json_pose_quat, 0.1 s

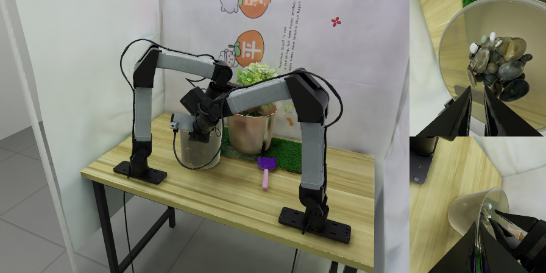R 106 136 154, 53 55 -65, 68 18 71, 7. L 174 158 151, 13 45 -89, -6 -89 -46, 23. Camera -784 -325 676, 80 38 -47, 43 -90 0
{"right": {"position": [0.106, 0.136, 0.154], "rotation": [0.082, 0.490, 0.765, 0.410], "gripper": 0.007}, "left": {"position": [0.174, 0.158, 0.151], "rotation": [0.233, -0.970, 0.046, -0.055], "gripper": 0.023}}

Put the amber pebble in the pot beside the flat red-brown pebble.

{"right": {"position": [0.106, 0.135, 0.152], "rotation": [0.087, 0.486, 0.771, 0.403], "gripper": 0.001}, "left": {"position": [0.175, 0.168, 0.145], "rotation": [0.260, -0.959, -0.063, -0.091], "gripper": 0.022}}
